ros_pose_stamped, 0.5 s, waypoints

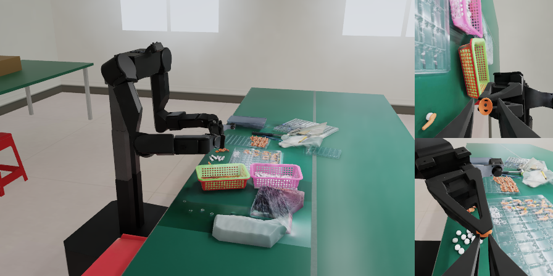R 419 16 130, 1 95 -32, 100 -1 2, 10. L 416 38 134, 55 -81 -22, 1 -26 96, 28. Camera 989 -1731 815, -32 88 -34, 94 34 0
right_pose: {position: {x: 0.4187, y: 0.0162, z: 0.1304}, orientation: {x: -0.573, y: -0.576, z: -0.420, w: 0.406}}
right_gripper: {position: 0.0099}
left_pose: {position: {x: 0.4159, y: 0.0380, z: 0.1345}, orientation: {x: 0.762, y: 0.176, z: 0.226, w: 0.581}}
left_gripper: {position: 0.0283}

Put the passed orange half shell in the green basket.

right_pose: {position: {x: 0.4637, y: -0.0928, z: 0.1173}, orientation: {x: -0.739, y: -0.541, z: -0.304, w: 0.262}}
right_gripper: {position: 0.0052}
left_pose: {position: {x: 0.3893, y: 0.1059, z: 0.1143}, orientation: {x: 0.887, y: 0.147, z: 0.265, w: 0.349}}
left_gripper: {position: 0.0295}
